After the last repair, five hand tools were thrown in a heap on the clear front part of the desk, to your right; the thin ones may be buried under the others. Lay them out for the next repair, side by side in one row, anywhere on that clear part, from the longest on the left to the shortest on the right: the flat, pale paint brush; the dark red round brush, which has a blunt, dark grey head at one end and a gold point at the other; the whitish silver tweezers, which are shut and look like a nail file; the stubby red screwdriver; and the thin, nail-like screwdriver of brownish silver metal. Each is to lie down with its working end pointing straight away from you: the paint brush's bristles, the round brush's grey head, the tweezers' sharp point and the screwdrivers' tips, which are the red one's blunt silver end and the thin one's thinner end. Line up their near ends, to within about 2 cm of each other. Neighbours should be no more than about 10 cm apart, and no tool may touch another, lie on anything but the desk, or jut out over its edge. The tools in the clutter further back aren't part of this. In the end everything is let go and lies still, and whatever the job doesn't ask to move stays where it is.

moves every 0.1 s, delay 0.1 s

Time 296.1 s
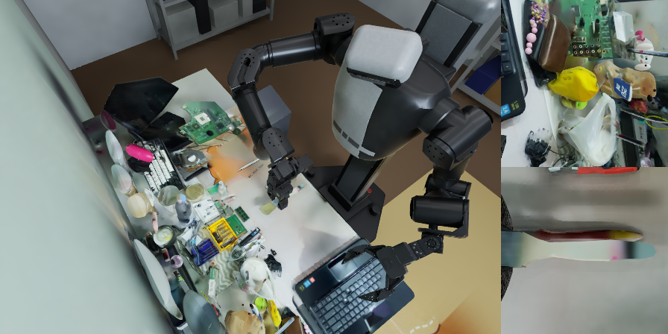C558 R525754363499600500559500419033e498652435 L569721286423558474468500595092e662711361

R519512480
R511508487e508515489
R505511495e505516497
R503516499
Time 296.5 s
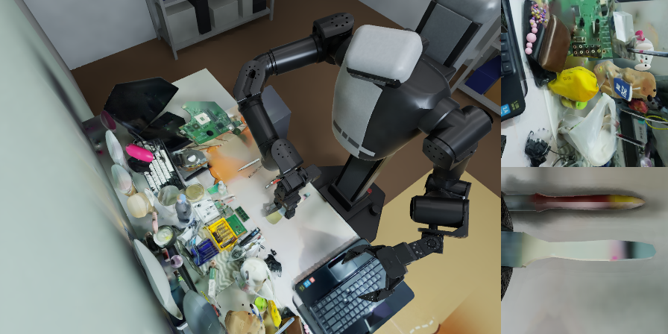C558 R531758357499600500559500420033e501656428 L569721286423558474468500595092e662711361

R502516500
R502514501
R501512501
R502509501
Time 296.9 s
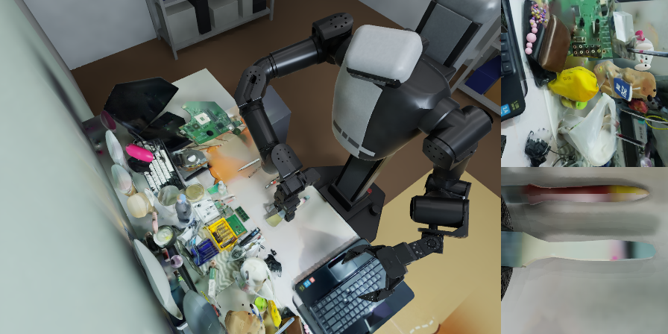C558 R531763356499600499559500419033e502660427 L569721286423558474468500595092e662711361

R501507501
R501507502e502510503
R501507502e503512503
R502507502
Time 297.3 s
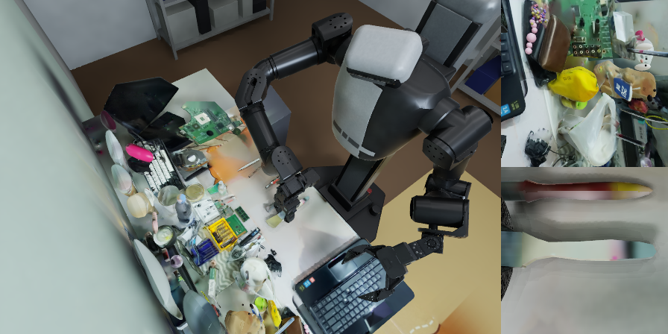C558 R532765356499600500560500420033e503662427 L569721286423558474468500595092e662711361

R500506500
R500505500
R501503501500499500514
R501502501500499500510
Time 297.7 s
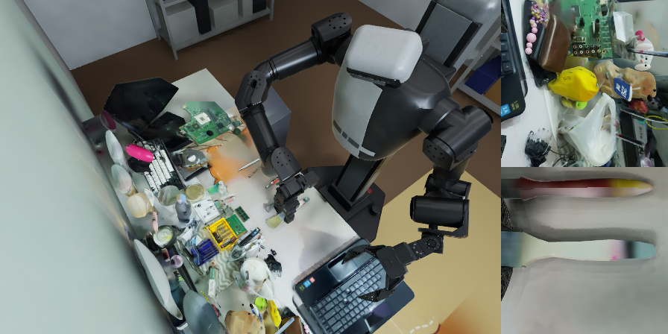C558 R531767356499600500559500419033e504664428 L569721286423558474468500595092e662711361

R501502501500500500509
hold
R501501501
hold
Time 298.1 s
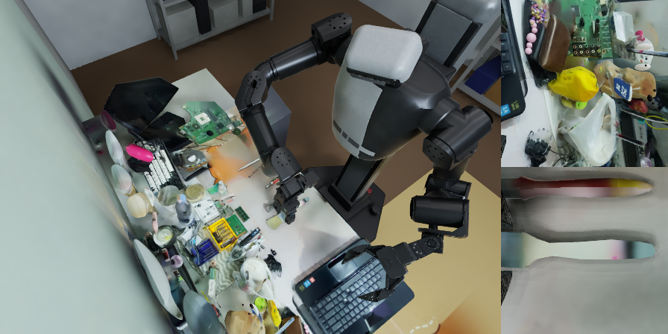C558 R532767356499600500559500420042e504664428 L569721286423558474468500595092e662711361

hold
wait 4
R500490500
R500480500
R494469507
